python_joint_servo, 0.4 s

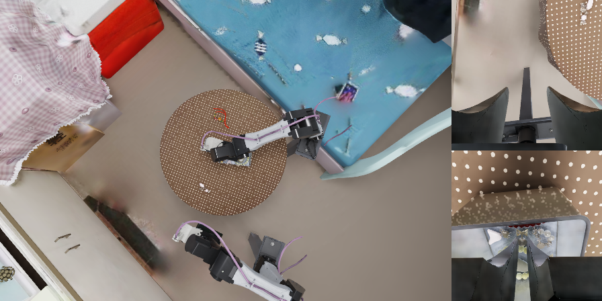R joints 37 112 75 -38 8 27, 314 -82 23, 30 5 -95, 15 -99 -1, 10. L joints -9 77 81 -67 0 -1, 280 270 222, 46 -6 -89, -13 -99 1, 49. Camera 272 69 1405, 5 -11 -99, -93 -36 -1
right.servo_j([0.651, 1.952, 1.317, -0.656, 0.146, 0.476])
right.gripper.move(0.010)
left.servo_j([-0.150, 1.348, 1.421, -1.162, -0.006, -0.021])
left.gripper.move(0.049)

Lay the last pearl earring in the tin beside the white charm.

right.servo_j([0.654, 1.962, 1.316, -0.656, 0.138, 0.464])
right.gripper.move(0.005)
left.gripper.move(0.050)
